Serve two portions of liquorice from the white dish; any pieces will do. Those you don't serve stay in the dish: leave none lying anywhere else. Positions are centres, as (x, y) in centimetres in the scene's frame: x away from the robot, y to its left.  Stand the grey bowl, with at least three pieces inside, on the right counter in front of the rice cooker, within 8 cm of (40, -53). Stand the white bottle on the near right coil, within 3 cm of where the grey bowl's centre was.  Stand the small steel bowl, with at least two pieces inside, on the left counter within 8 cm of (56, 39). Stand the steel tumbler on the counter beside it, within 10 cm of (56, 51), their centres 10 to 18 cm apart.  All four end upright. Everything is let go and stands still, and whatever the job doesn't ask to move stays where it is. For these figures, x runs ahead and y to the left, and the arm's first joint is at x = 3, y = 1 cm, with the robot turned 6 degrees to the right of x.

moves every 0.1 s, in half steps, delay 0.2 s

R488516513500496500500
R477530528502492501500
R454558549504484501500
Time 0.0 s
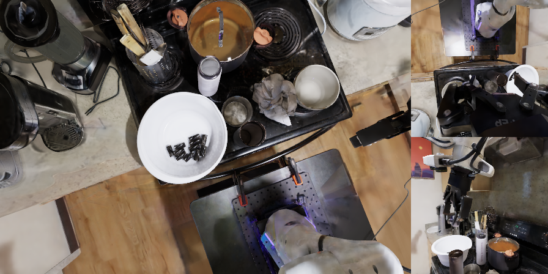C587 R584624256482594471409473469085e590559158

R433580561503476503500
R416602575505464504500
R408616581507456504500
R407622586507448504460
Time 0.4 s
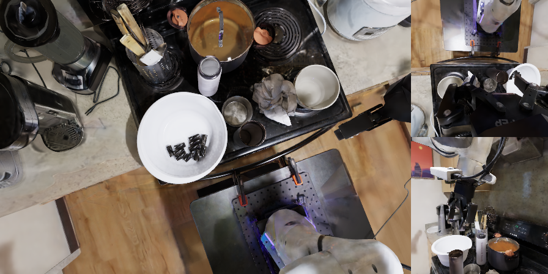C587 R574635264484595473413474458085e589557165

R407624586509444505460
R408626587508440507460
R410626588510438507460
R412628588510438507463
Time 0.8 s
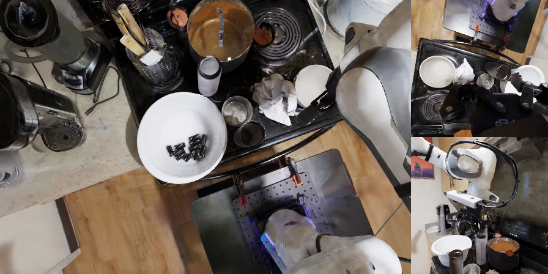C587 R562651275489596475427475437065e585555177

R414630589511438505472
R415634587511438505481
R415634587511438505490
R420638584509442505500
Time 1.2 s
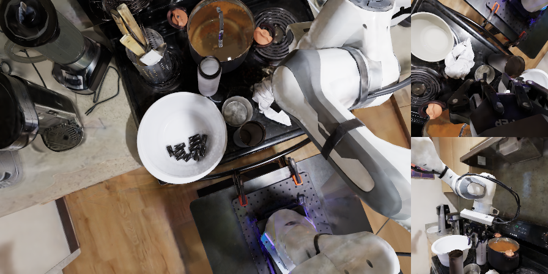C587 R549671286494597478450478416030e576555193

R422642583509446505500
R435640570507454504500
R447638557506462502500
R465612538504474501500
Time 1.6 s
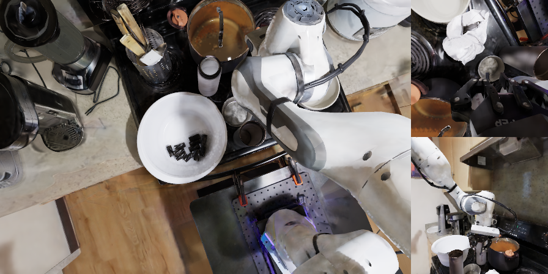C587 R537694295497598482478482404028e564560210

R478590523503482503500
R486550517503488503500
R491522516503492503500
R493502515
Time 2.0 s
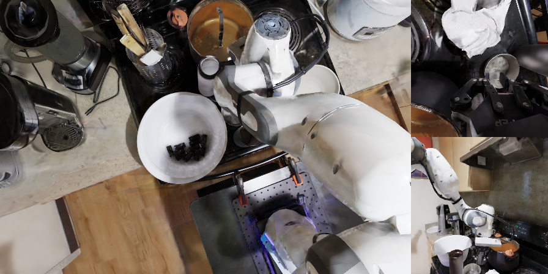C587 R534708297499599483486483402028e557564219

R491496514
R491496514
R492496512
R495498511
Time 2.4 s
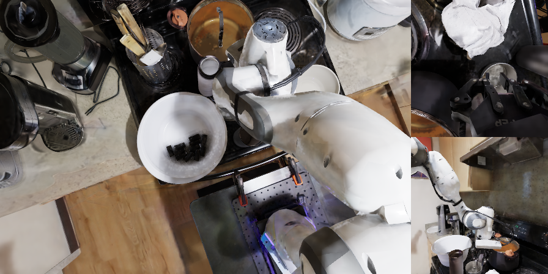C587 R534708297499599484487484402028e556565220

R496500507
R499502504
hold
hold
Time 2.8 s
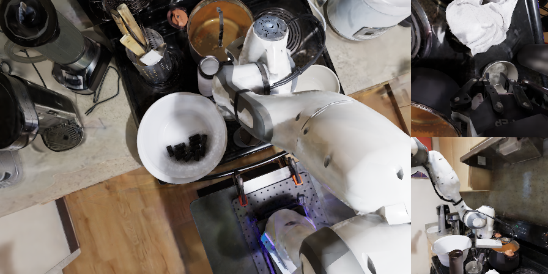C587 R533707298498599484488484402028e556565220

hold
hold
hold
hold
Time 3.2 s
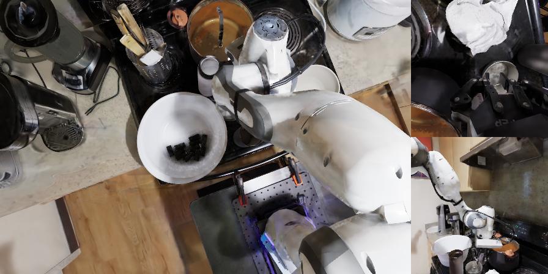C587 R533707298498599484488484402028e556565221

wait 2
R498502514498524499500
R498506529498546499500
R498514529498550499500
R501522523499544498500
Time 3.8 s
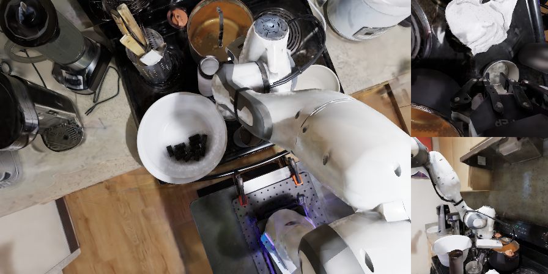C587 R533708300496599484481484403028e556566222

R500540515499548498500
R496552511499554498500
R498554506499542498500
R498550501499526496500
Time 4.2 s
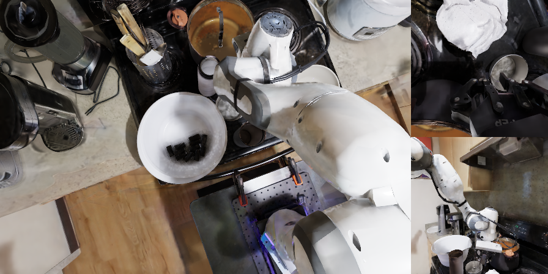C587 R532713303491599485457483412028e554569225

R498538499499514496500
R494528498499510498500
R494520498501506498500
R496514499501506498500
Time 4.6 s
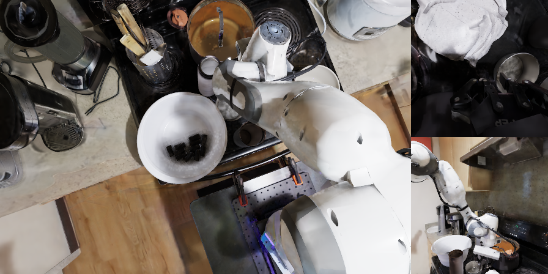C587 R532719302491599485451483415028e552571228

R499508496501504498473
R502502492501504498473
R502498492501504498475
R502496492500504500484
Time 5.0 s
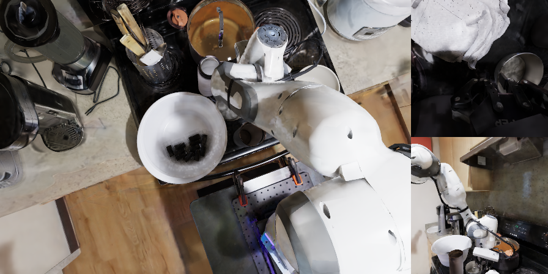C587 R532721302491599486451483415012e551572229

R502496492500504500493
R502494492
R505486491
R507476490
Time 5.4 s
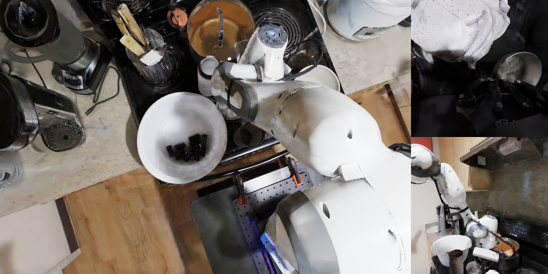C587 R532721302491599486450483415004e552572229

R513454491
R517436493
R515436492
R514444490
R513460485495502496497
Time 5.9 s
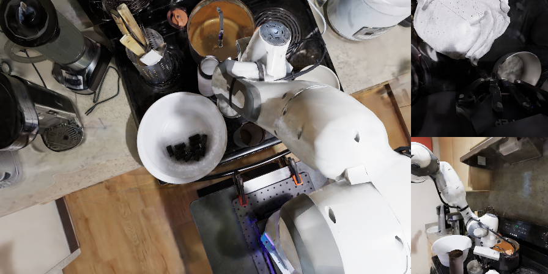C587 R532716305489599488450484415004e553571228

R512474481495502494497
R512482481495502494497
R512486481495502494497
R512486481495500494497
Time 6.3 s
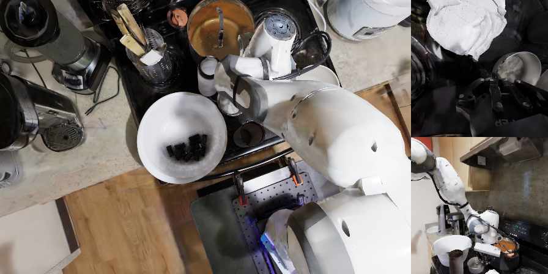C587 R532713305489599488449484415004e554569226

R512486481495500494497
R510486482
R506486487
R501490490
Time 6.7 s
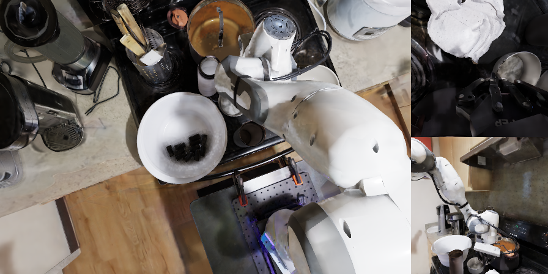C587 R533713304491599486449484416004e554569225

R500496494
hold
hold
R499504504
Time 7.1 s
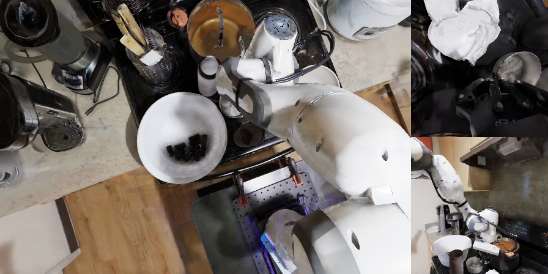C587 R534711302491599486449483416004e555568224

R501502504
R500502506
R500502506
R499502504
R499502504
R499502504
R501480502
R502460499500496500497
R508418500500492500497
R514382502499488502497
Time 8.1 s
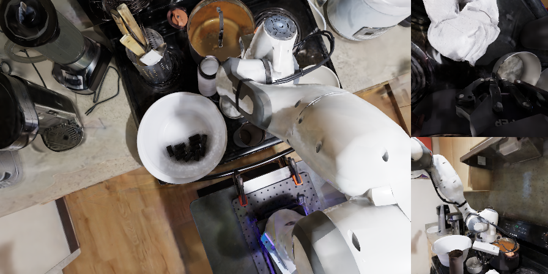C587 R534710302492599486449484415004e556566222

R524350505499484502497
R532332506499482504497
R521340500499482504497
R508354494499480504497
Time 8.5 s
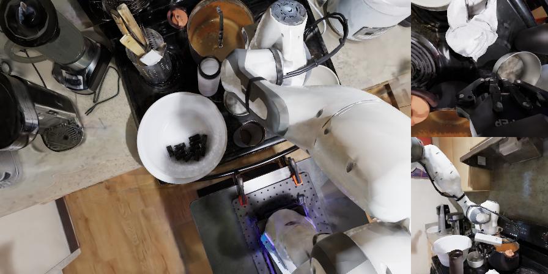C587 R537693304494599485455484412004e561562216

R470384480499478502497
R439406469499474502497
R395428455499470502497
R366440446498466501497
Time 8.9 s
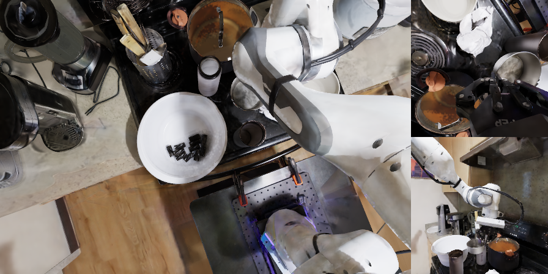C587 R537673303494599485463484409004e566558207

R351450442498466499497
R346456442498466499497
R347464445500466500497
R349470447500464500497
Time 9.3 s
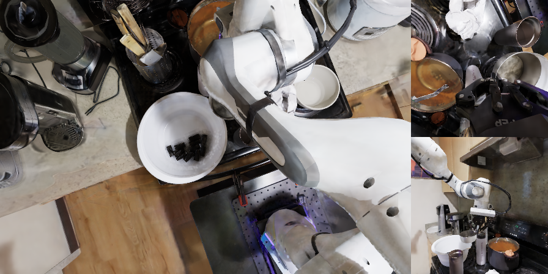C587 R515665294496599484479484404004e565556202

R348476449498464499497
R344482450499464498497
R338492455497464497497
R335498458497462497497
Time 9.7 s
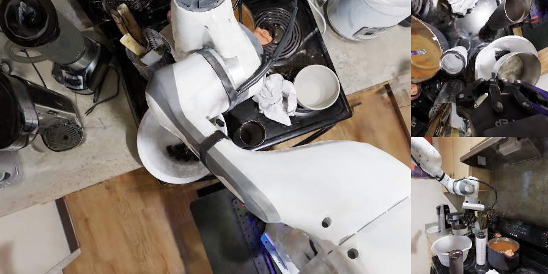C587 R490660283499599485499485401004e559557202

R330504462497462497497
R326510466497462497497
R326516466496462499497
R325524465496460499497
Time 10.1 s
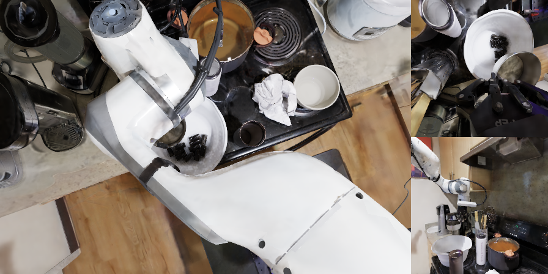C587 R469660275502599485515485402004e551561205

R328536466496460499497
R331546465496460499497
R338570469496460499497
R346588471496460499497
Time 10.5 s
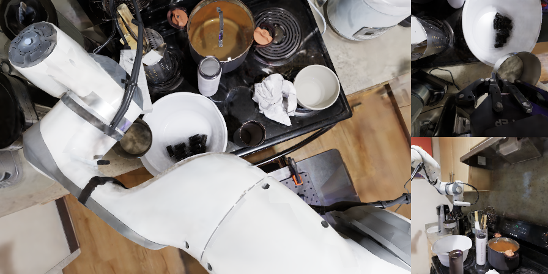C587 R445663268505599486532485406004e537568210

R366616480496462501497
R383636485496464501497
R408654495495464503497
R422664503496466505497
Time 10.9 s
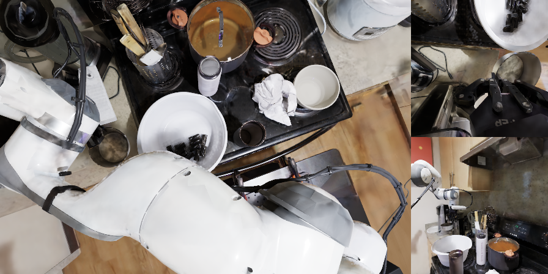C587 R427678262510599487547484413004e523580214

R439670508496468505497
R449670509496470505497
R458658508498474506497
R462648507498476508497
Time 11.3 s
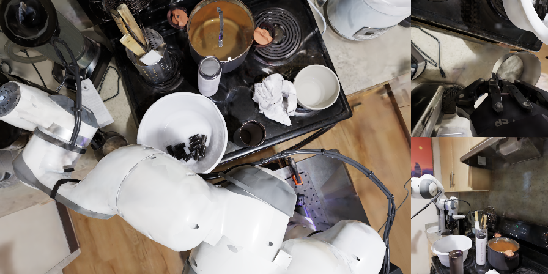C587 R421703261513598487559482421004e514594218

R467620505498482508497
R470598503498484508497
R472570504498488508497
R472552504498492508497
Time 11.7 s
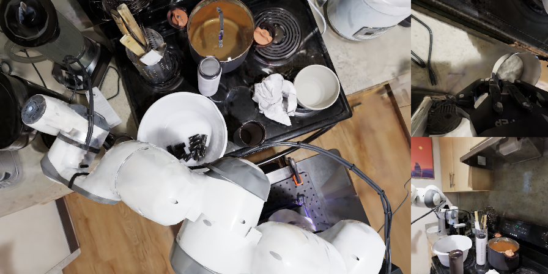C587 R420724261514598489565482426004e508606221

R477538501498494508497
R479532500498494508497
R482522499496494507497
R482514499496496507497
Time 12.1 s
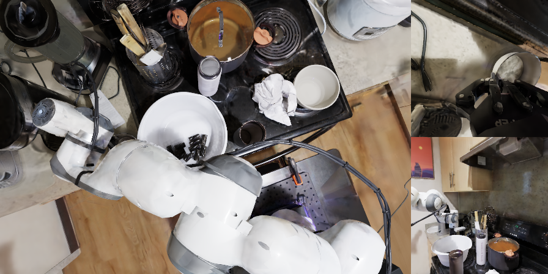C587 R420729262514598489566482427004e507610221

R481510500496496507497
R479508500498496508497
R479508500498496508497
R481508500496496507497
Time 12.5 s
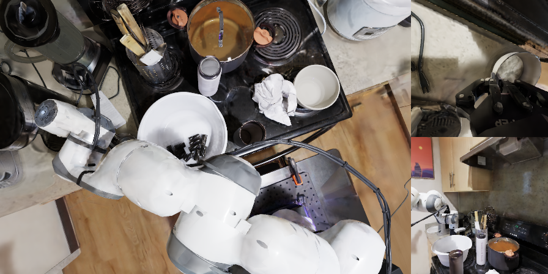C587 R420730261514598489566482427004e507611222

R484508499496496505497
R487506500
R493504502
R496504501
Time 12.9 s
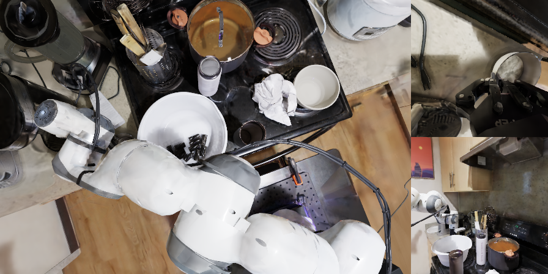C587 R418731261512599489568483429004e507611222

R501504498
R501504498
R501504496
R501504496
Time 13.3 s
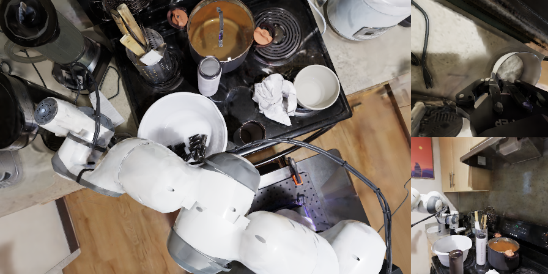C587 R417731262511599488569484429004e507612222

R501502496
R501502496
R501502496
R501502496
R501502496
R501502496500502500525
R501502496500502500525
R502502499500500500523
R499496502502500501515
R497488503502500501506
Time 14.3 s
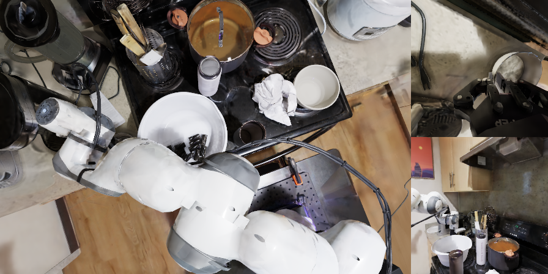C587 R417733261512598487568483429023e507613223

R497486503
R499488504
R501488502
R504492501
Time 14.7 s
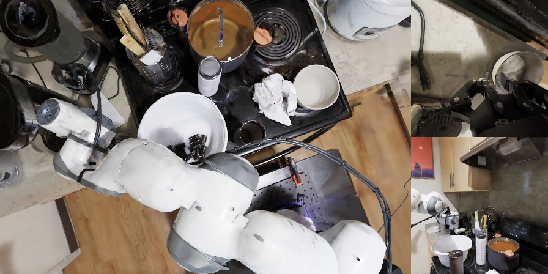C587 R417732261511599488568483429029e507613222

R506494502
R506496500
R508498500
R508478500
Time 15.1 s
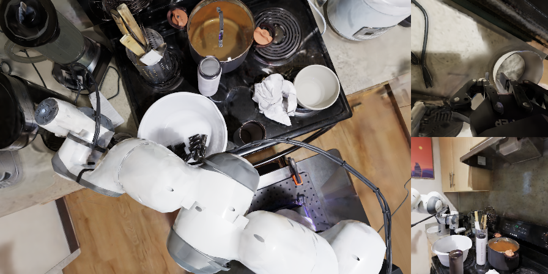C587 R416731262511599488568484429029e507613222

R508456500
R517414499499508498500
R527382500499516498500
R550360494499538496500
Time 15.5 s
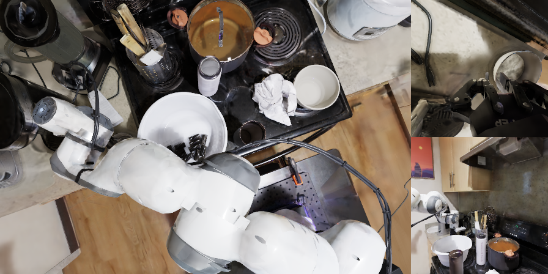C587 R416727263510599489568485429029e508609222

R572350489499558496500
R591360482500572494500
R603376477498578493500
R609394473498580493540
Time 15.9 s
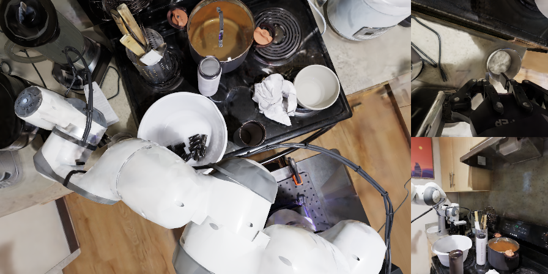C587 R420706264508599488550486415029e514596219

R607408470498582493540
R605420472500582494540
R602428473502582494533
R604438473504582495525
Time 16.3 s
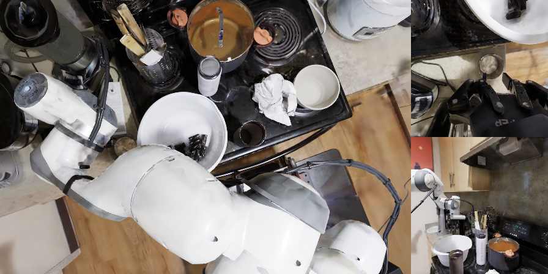C587 R433690262505599485511484402048e524579214

R604446473503584497516
R609464473505584497508
R613478474505582497500
R611502478505582497500
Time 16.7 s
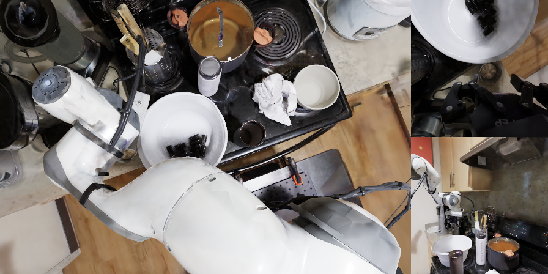C587 R447681261502599484470485406073e536568208

R608522481505582497500
R608550483505582497500
R606570480505582497500
R594592479504576499500
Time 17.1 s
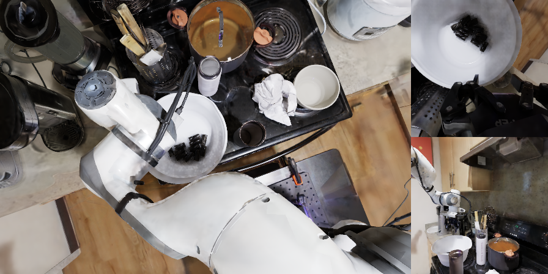C587 R465683260498599487430489429073e547561203

R580606477502570499500
R555596477502552499500
R534582479502536499500
R512554487502520501500
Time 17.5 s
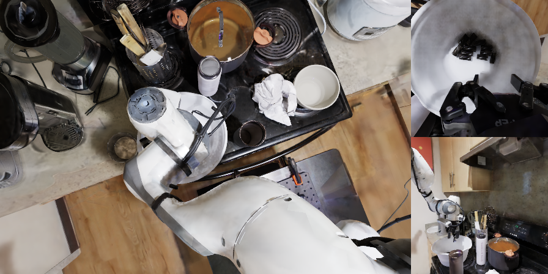C587 R476696258495599489412490454073e550560202

R498532493502512501500
R492518498502506501500
R490512497
R490510497
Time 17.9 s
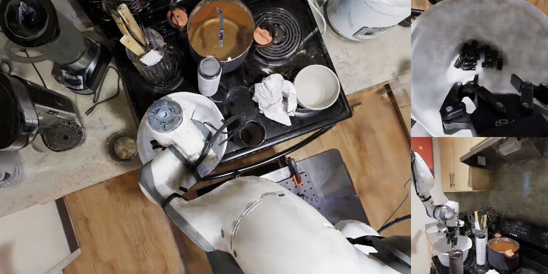C587 R479701257494599489408491461073e549560202

R490510497
R492510498
R494510498
R498508499
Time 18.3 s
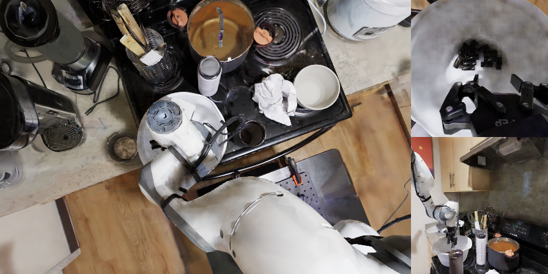C587 R478702256494599490408490462073e548560202

hold
hold
hold
R499496502
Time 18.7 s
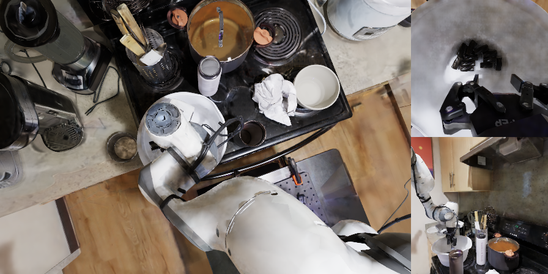C587 R477703256494599490408491462073e547561203

R499496502
R499496502
R499496502
R499496502
R499496502
R499496502
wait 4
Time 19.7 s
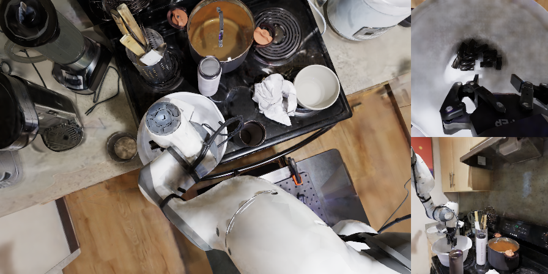C587 R477703256494599490408491462073e547561203

hold
R494528500
R486558504500496500500
R487576502
R486590504
R490584505
R489572507
R491554508
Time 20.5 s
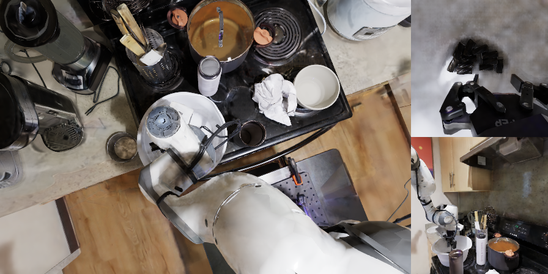C587 R476712255494599490408491462073e542564206

R491542508
R494532506
R499528504
R499522504
